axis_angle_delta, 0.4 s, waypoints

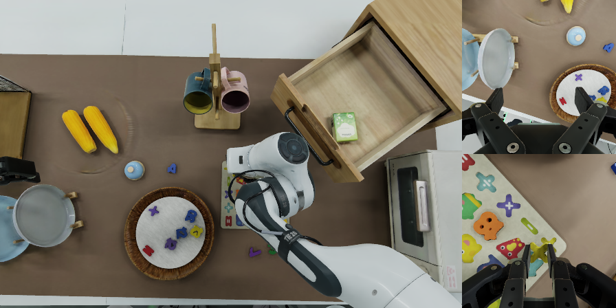R 544 -27 45, -7 33 -94, 69 70 19, 25. L 489 418 355, -10 1 -100, 35 -94 -4, 87. Camera 481 -15 859, 15 0 -99, 1 -100 0

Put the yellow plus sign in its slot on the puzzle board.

right position: 1.3 1.9 -1.1; rotation: -0.80 0.60 -0.02 11.4; gripper: 0.0
left gripper: 8.8
